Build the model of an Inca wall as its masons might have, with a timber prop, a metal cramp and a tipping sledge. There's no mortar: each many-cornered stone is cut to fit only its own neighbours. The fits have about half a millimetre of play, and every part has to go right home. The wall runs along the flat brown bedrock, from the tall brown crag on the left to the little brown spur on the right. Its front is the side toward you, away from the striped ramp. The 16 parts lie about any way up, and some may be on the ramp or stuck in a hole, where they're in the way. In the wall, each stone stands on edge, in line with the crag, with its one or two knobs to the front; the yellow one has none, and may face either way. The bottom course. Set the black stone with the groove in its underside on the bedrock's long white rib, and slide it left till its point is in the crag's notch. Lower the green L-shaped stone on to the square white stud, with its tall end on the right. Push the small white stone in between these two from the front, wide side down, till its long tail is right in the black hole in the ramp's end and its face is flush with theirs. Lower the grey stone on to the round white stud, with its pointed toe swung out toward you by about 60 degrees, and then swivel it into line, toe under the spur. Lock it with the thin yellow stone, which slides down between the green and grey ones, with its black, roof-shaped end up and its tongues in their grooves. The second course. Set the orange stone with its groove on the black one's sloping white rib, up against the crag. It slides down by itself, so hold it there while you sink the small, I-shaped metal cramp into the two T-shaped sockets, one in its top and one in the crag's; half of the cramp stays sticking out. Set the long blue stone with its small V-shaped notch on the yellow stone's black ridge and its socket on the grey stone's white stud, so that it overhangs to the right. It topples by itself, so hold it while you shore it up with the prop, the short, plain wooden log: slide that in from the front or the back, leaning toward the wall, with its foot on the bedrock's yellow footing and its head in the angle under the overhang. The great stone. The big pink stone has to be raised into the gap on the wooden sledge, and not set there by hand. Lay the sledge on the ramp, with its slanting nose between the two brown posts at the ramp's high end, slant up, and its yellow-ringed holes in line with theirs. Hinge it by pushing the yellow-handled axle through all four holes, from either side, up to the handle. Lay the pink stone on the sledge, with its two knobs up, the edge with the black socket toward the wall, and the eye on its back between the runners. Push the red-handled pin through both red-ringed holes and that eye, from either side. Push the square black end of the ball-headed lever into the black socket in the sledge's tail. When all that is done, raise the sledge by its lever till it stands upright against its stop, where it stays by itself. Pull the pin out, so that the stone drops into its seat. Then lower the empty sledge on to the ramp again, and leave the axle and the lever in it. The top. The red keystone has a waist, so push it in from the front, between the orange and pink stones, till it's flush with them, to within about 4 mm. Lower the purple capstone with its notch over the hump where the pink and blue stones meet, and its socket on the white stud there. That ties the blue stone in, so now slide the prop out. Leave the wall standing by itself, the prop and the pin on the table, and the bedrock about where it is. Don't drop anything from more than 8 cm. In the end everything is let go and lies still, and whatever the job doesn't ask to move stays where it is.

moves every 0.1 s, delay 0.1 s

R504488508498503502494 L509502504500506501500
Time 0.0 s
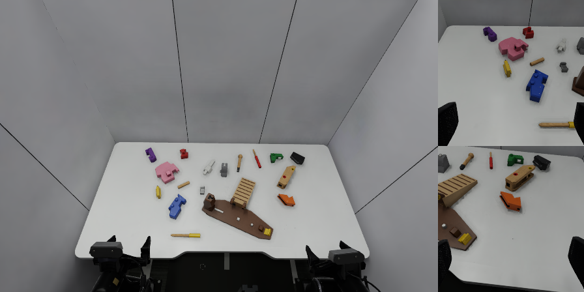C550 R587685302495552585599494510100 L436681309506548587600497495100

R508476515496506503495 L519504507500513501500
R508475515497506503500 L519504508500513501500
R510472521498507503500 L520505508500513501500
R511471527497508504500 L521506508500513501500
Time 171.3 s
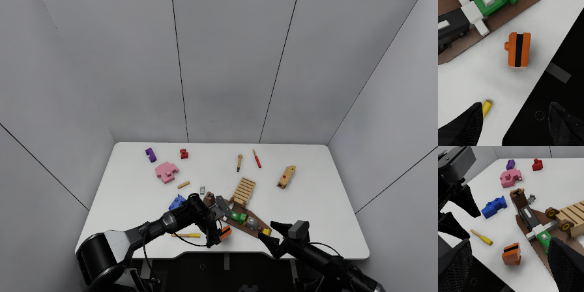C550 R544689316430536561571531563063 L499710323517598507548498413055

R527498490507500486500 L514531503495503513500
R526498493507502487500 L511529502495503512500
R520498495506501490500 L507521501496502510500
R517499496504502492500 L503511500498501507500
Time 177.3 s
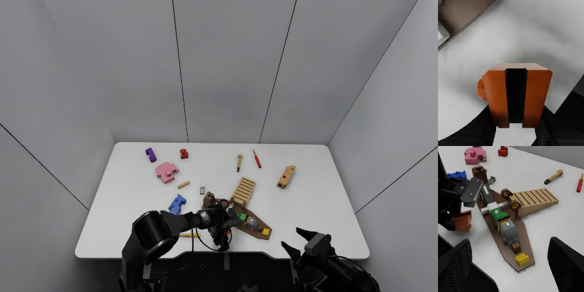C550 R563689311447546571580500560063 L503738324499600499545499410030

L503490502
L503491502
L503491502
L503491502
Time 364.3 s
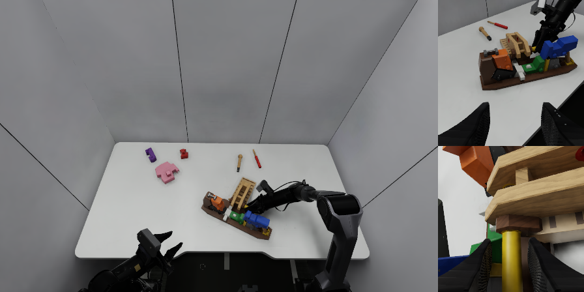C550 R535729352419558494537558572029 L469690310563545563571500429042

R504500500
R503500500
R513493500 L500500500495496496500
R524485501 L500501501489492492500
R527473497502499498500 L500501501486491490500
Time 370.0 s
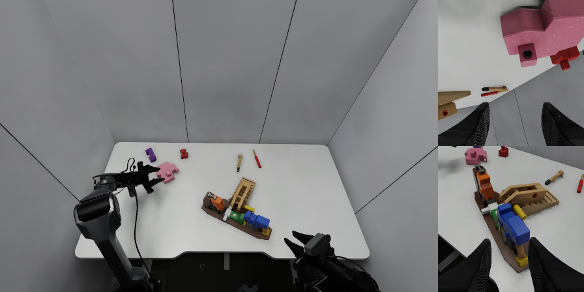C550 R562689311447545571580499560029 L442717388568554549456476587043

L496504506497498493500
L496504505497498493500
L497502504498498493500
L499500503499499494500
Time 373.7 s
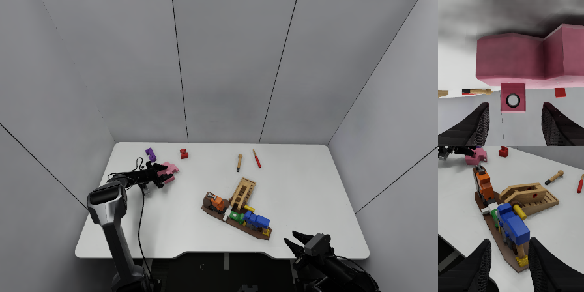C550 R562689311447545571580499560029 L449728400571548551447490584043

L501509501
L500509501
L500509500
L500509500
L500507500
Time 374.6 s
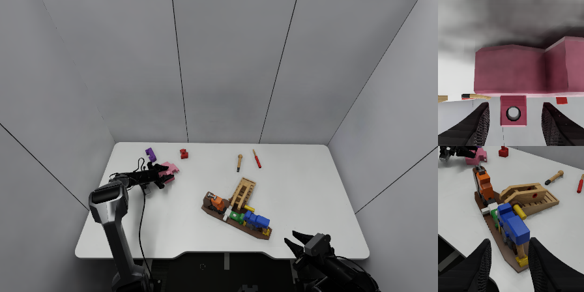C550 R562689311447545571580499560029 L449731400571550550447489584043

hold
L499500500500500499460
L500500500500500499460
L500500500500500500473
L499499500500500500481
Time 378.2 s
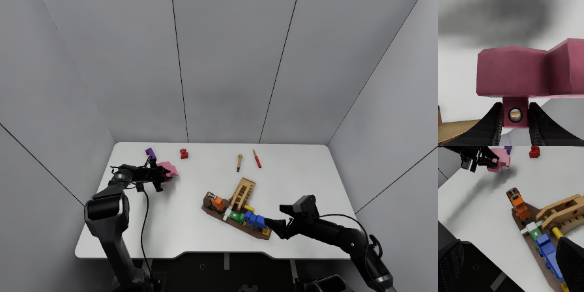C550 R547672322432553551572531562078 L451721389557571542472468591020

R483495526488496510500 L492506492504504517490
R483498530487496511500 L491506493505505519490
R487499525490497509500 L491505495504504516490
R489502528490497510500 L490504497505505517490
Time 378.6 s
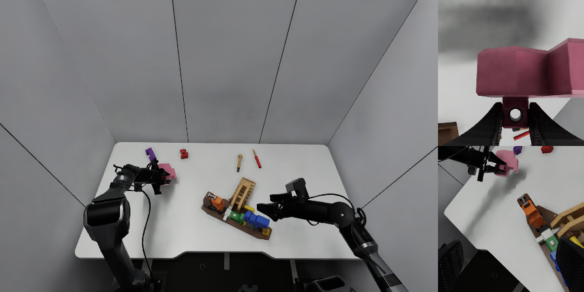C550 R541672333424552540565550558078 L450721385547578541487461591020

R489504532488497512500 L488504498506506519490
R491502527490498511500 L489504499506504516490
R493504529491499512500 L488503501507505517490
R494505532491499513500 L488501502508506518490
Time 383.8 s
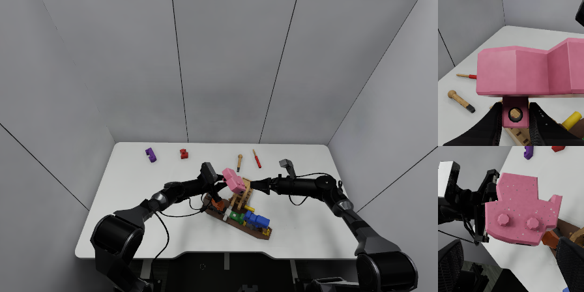C550 R536676352414541530551573546078 L514693366583538541541509409020

L515496475499512496490
L514496477498510496490
L513497478498510496490
L512497478498510496490
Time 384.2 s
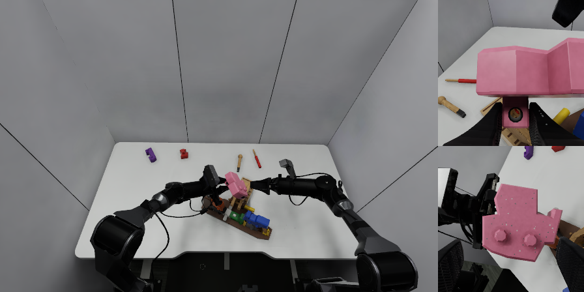C550 R536676352414541530551573546078 L516693363585539535534511407020

L512497478498510496490
L511497479497509495490
L510497482497507495490
L508496484497506495490
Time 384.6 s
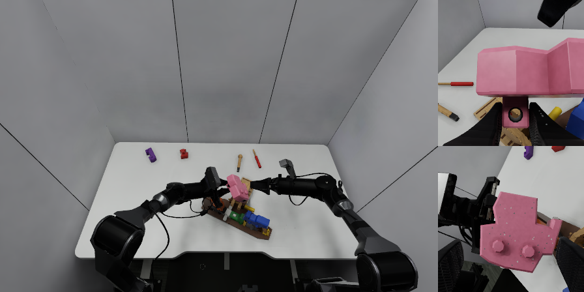C550 R536676352414541530551573546078 L518694360586539532529512405020

L508496486497506495490
L507495487497505495490
L507495487497505495490
L507496487497505496490
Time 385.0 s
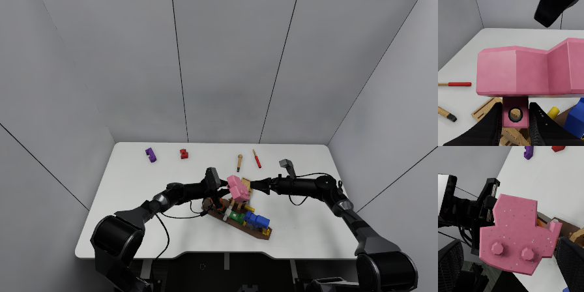C550 R536676352414541530551573546078 L518694359587539531528512405020

L506496489498504496490
L505497492498503497490
L503499496
hold
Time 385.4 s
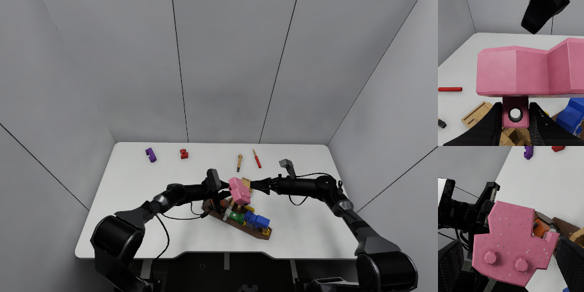C550 R536676352414541530551573546078 L519693356589537526525509404020

hold
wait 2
R491504503
R481507506500501501500
R475510509
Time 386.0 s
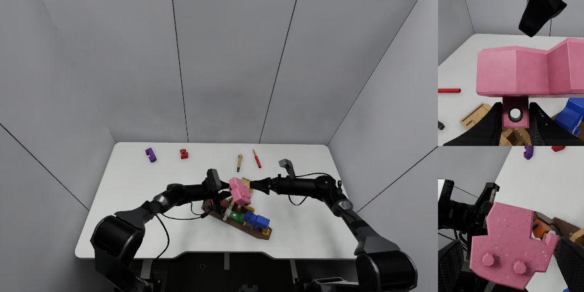C550 R535677352414541530551573545078 L520692356589536526525509403020

R474511510
R477511510
R480509509
R484507508
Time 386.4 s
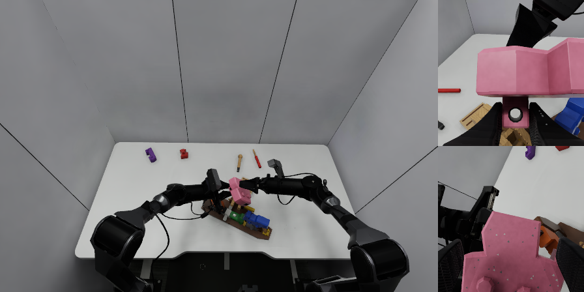C550 R527680355414541530550574545078 L520692356589536526525508403020

R490504505
R491503504
R491503503
R491503504
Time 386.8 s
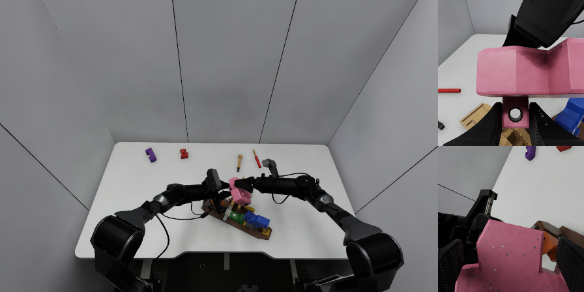C550 R523682356414541530551574545078 L520692356589536526525508403020

R492503504
R492503504
R492504503
R493503502
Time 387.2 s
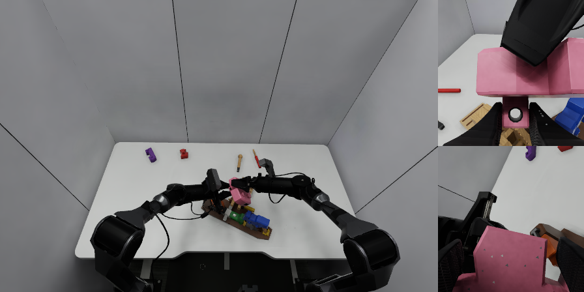C550 R521683357414541530551574545078 L520692356589536526525508403020

R496501502
R498500501
hold
hold
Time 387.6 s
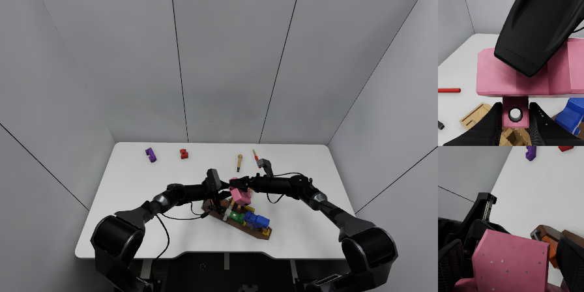C550 R520684358414541531551574545078 L520693356589536526525508403020

hold
hold
hold
hold
R500499500500500500460
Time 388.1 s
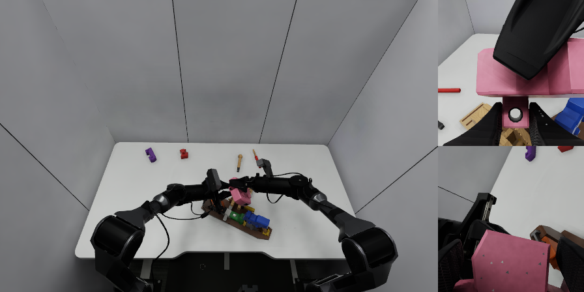C550 R519684358414541531551573545078 L520693356589536526525508403020

R500500500500500500460
R500500500500500500460
R500499500500500500460
R500499500500500500460
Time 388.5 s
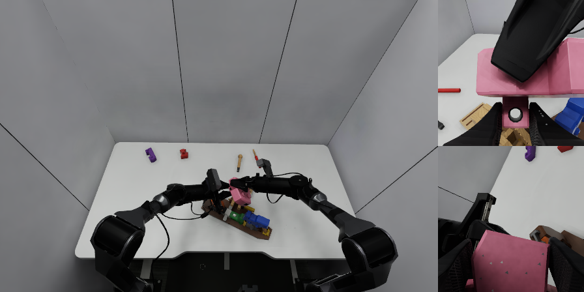C550 R519684358414541531551573545061 L520693356589536526525508403020

R500500500500500500460
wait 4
L500500500500500500524
L500500500500500500524
L499500500501500500518
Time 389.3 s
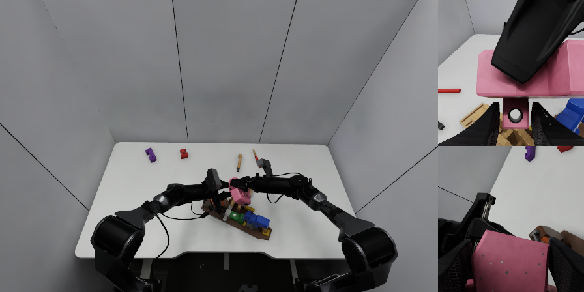C550 R519684358414541531551573545061 L520692356589536526525508403025

R499498499 L499502499
R499498499 L499502499
R499498499
R499498499
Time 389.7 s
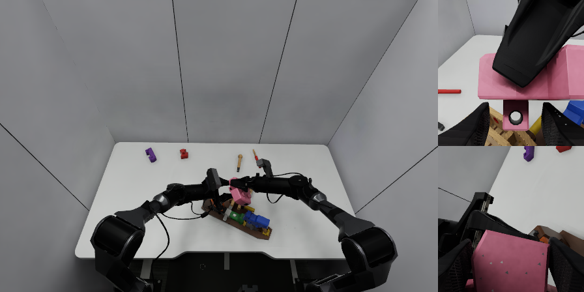C550 R520684358415541531552573545061 L520692356590536526525508404043

R500498499 L488497496
R499498499 L476493492
R494490500499496498490 L466487491501499501500
R488481501499494496490 L461485491501498501500
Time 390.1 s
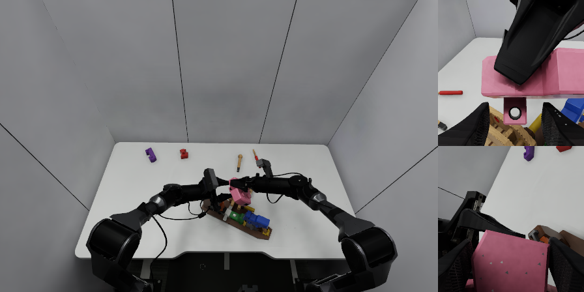C550 R519684358415542531552572545061 L516689355590534527525509404043

R488480501498494496490 L468489493501498502500
R489480502497495492490 L475484499505493501500
R491480504496497489490 L479479505509488500500
R495484509494501485490 L478475510512483499500
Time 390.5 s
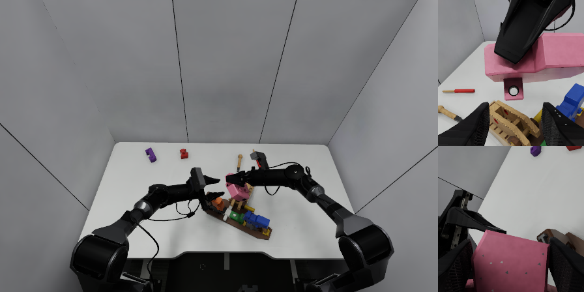C550 R515677359416548525553569549061 L507682354589532532529513405043

R499489512494505483490 L476473514513480499500
R505501517493509482490 L473474514512479499500
R509509520492513481490 L471475511511479500500
R512517522493516482490 L467477507509478500500
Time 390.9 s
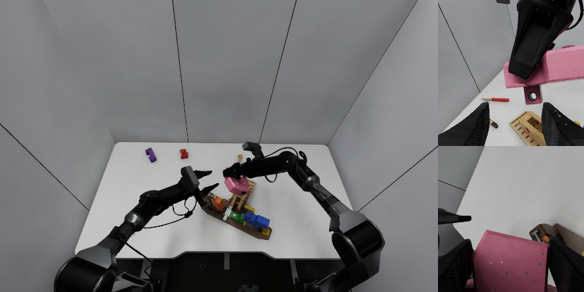C550 R515674362427565523567561542061 L500671357582522553548525416043

R514521523493517483490 L464480504508477500500
R515524522494517484490 L460485499505477500500
R515526522494517484490 L456489495503477501500
R511518516497513489490 L467496496501483501500
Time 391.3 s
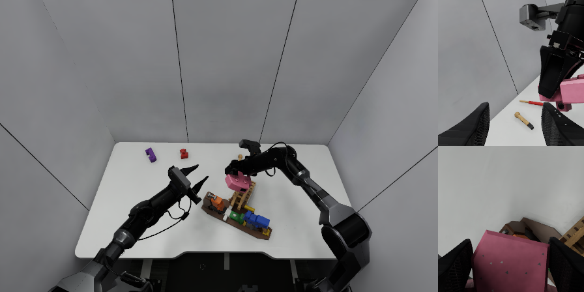C550 R519682368447581526584548524061 L489662358567513573567532433043

R511519514498512490490 L468502492498484501500
R512521514498512490490 L465507487496484501500
R511520514498511491490 L465508485495485501500
R513521514498511490490 L467515481492487501500
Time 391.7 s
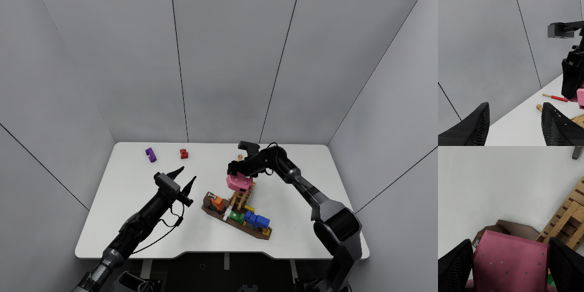C550 R522690371462588527592537511061 L478659354553512584579531446043

R513520513499511490490 L470522477490489501500
R513521513500512489490 L470526474488489501500
R514521514501513489490 L475530471486492500500
R515520515501513489490 L480532469486495499500
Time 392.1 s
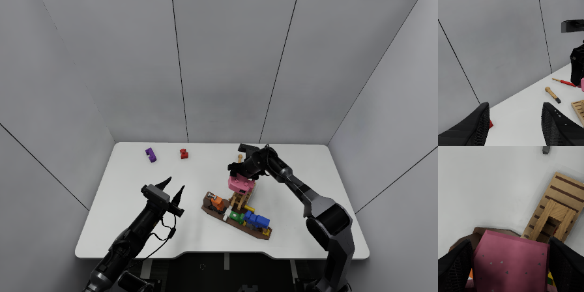C550 R526698374476593527597525498061 L468663346543519588584527453043

R516519514502512489490 L484533469486498499500
R516518514503512489490 L490534468486501500500
R515518514504512489490 L495534466486504500500
R515519514504512489490 L498536466486506501500
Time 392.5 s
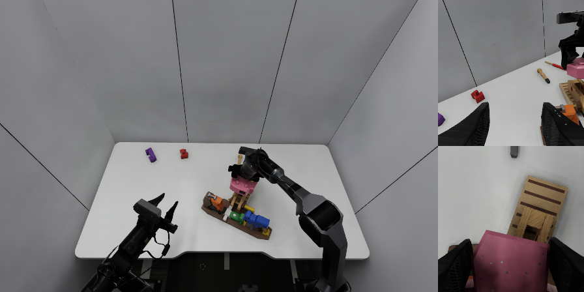C550 R531706377492596528598512485061 L464671335543528586586516452043

R510517511504508493490 L501535465487508501500
R506515507503504496490 L504532466488509501500
R503512504503502498490 L505528469490509501500
R501510504503500499490 L504523477492507501500
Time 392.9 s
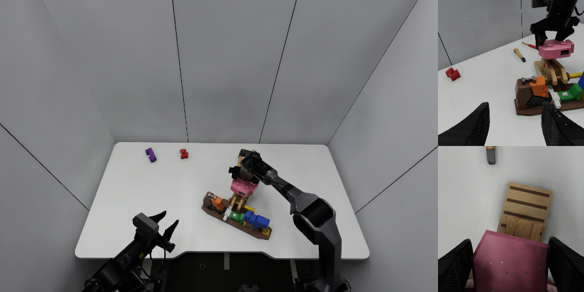C550 R533712378503595530597505477061 L465680323552537577581507442043

R501507504 L504519480494506502500
R501504504 L505516482496506502500
R501502505 L504514484496505502500
R501502505 L503513487497504502500
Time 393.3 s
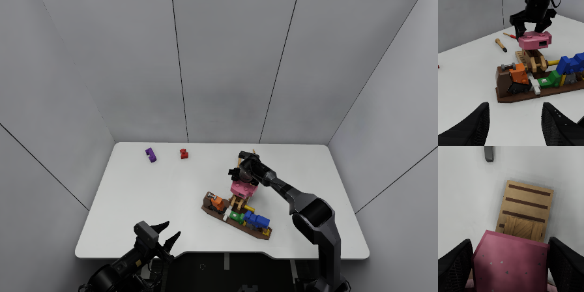C550 R533714378503595530597504477061 L468684316559540570576502435043

R501502504 L503512489497503502500
R501502504 L502512491497503503500
R501502504 L502511491497503503500
R501501504 L502511491497503502500
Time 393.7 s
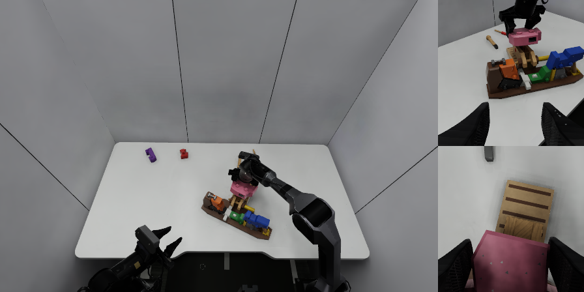C550 R533714378503595530597504477061 L469686313562541567573501432043

R501501504 L501511491497503502500
R501501504 L500510494498502503500
R501501504 L499509497498501503500
R500500503 L499508498498501503500
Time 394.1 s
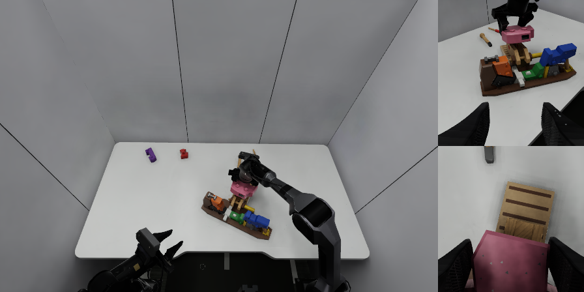C550 R533715379503595531597504477061 L470687311564542564571500430043

L498507499
L498507499498500503500
L497507500
L498506500
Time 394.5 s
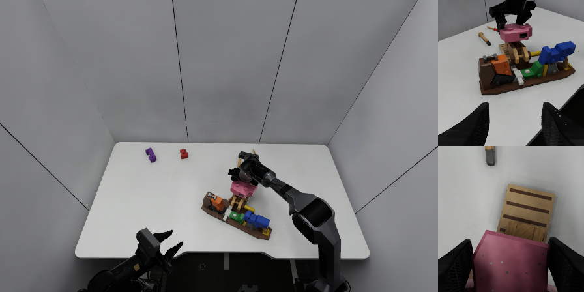C550 R533715379503595532597504477061 L470688311564543564571500429043

L499504500
L499503500
hold
hold
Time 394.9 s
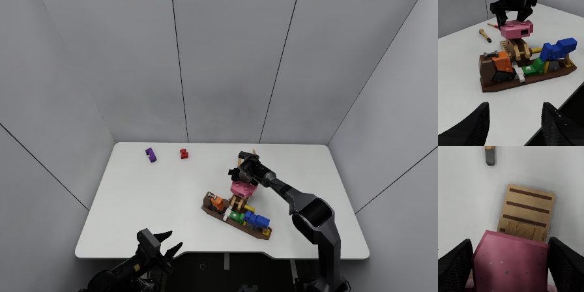C550 R533715379503595532597504477061 L469689310563544564571500429043

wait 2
R500500500
R500501500
R500502500
R501502499
R501503499
R501503499
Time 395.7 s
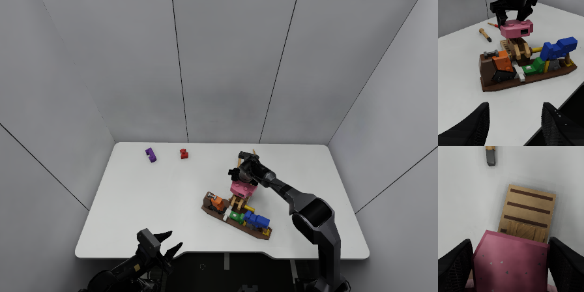C550 R533715379503595532597505477061 L469689310563544564571500429043

R501504498
R501506498
R500508497
R500509498
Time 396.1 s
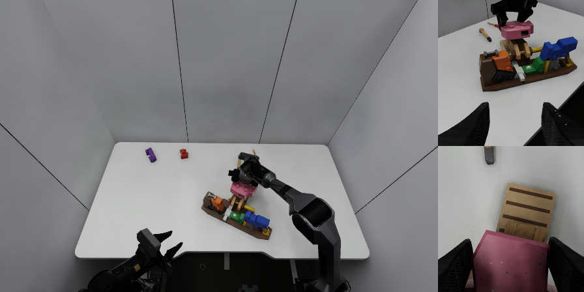C550 R533717379503595532597505477061 L469689310563544563571500429043

R499507498
R499508498
R498508498
R499507498
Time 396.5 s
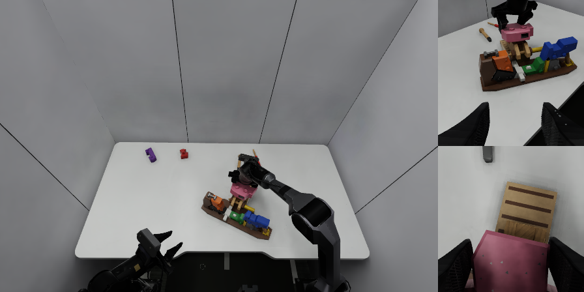C550 R533719379503595532597505477061 L469689310563544563571500429043

R498507498
R498508497
R498506497
R499504498
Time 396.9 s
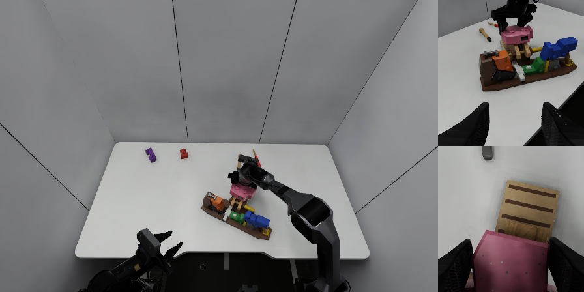C550 R533721379503595532597505477061 L469689310563544563571500429043

R499502498
R499502498
R499502499
R499502498
R499502498
R500502499
hold
R500501499
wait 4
R500501499500501500514
R500501499500501500509
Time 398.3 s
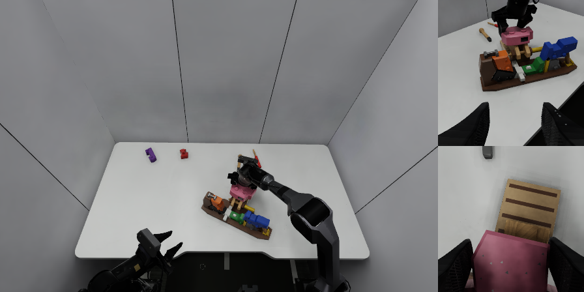C550 R533721378503594533597505477062 L469689310563545563571500429043

R500501499500501500506
hold
hold
hold
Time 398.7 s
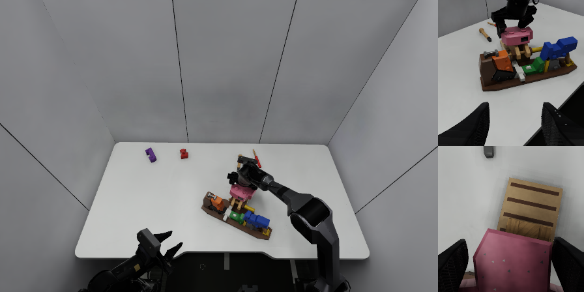C550 R532721378503594533597505477070 L469689310563545563571500429043

R501489495
R501477491
R501465487
R501458485
R502465505500496500500
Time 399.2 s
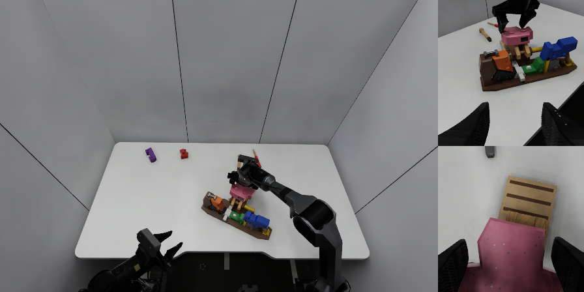C550 R532715376503594533597505477070 L469689310563545563571500429043

R504476523501491501500
R508493535502488500500
R513509540502489499500
R512516540502490499500
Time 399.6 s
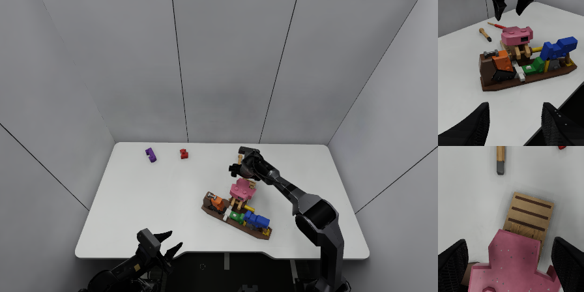C550 R533707380501594535599505484070 L469689310563545563571500429043

R512517541503490500500
R513515541504490501500
R514514541505491501500
R516514540505491500500
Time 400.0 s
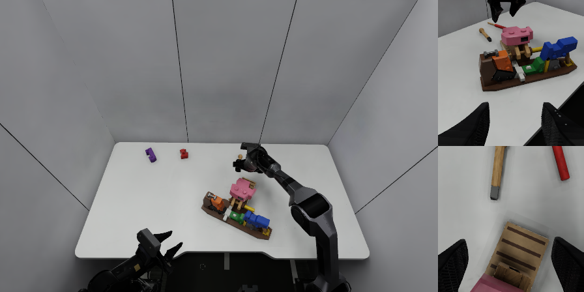C550 R539714394498593537600503496070 L469689310563545563571500429043

R518515540506491499500
R519514538506491499500
R521514538506492499500
R522513536506493499500
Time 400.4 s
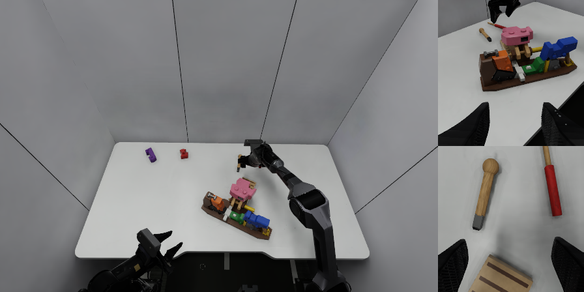C550 R545721405496591540600501506070 L469689310563545563571500429043

R521511532506493499500
R516508525505495500500
R514505521504496500500
R512503519504497500500
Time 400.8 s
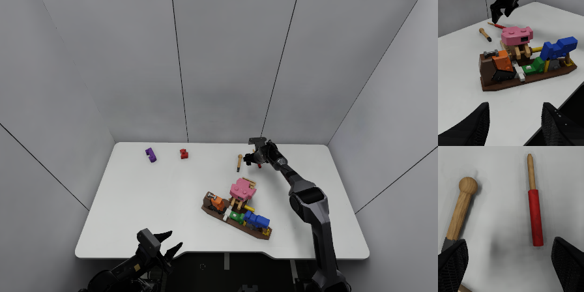C550 R552726413495590544599499513070 L469689310563545563571500429043

R511503517504497500500
R510502515504497500500
R508501514503498500500
R507500513503498501500
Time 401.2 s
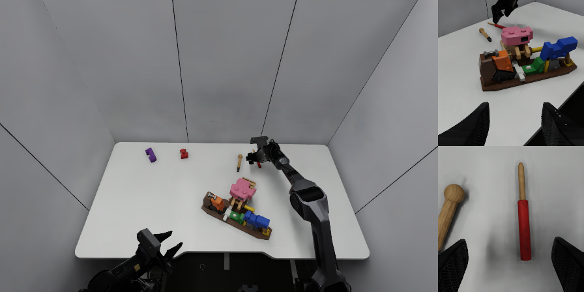C550 R555728417495589546599497517070 L469689310563545563571500429043

R507500511503499501500
R508501511503499501500
R508501511503499501500
R506500509
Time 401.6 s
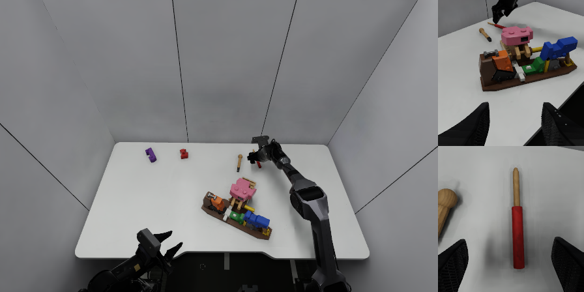C550 R557729419495588547598496518070 L469689310563545563571500429043

R504498508
R502496507
R501496506
R502497505
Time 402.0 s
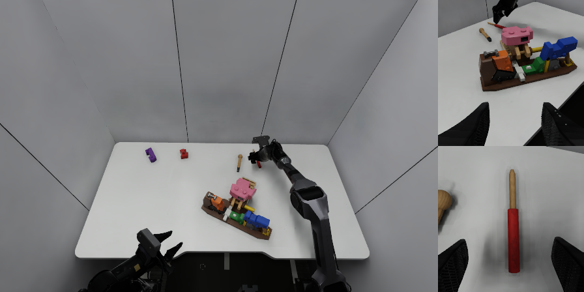C550 R558729420495588547598496519070 L469689310563545563571500429043

R502497505
R502497505
R501498503
hold
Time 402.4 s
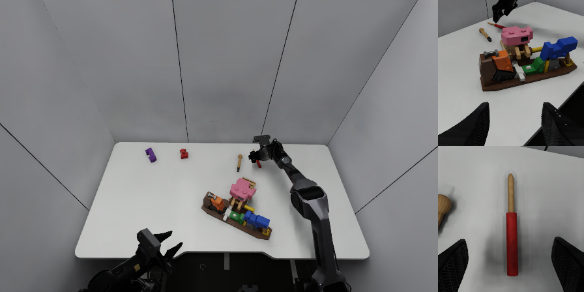C550 R558729421494587548598497519070 L469689310563545563571500429043

hold
hold
hold
R499509505500500499467
